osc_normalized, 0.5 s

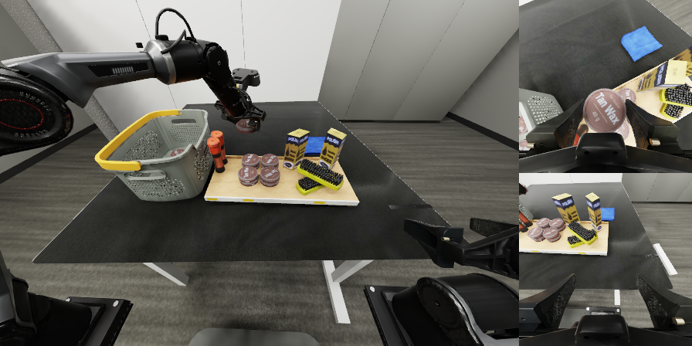R 90 -338 202, 78 -2 -63, -2 -100 1, 106. L 456 -3 216, 49 -29 -82, -53 -85 -2, 72. Camera -22 -24 439, 73 -2 -68, -4 -100 -1

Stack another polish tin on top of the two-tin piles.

[0.000, 0.000, 0.000, 0.000, 0.000, 0.000, -0.99, -0.042, -0.328, -0.559, -0.003, 0.022, -0.446, 0.42]
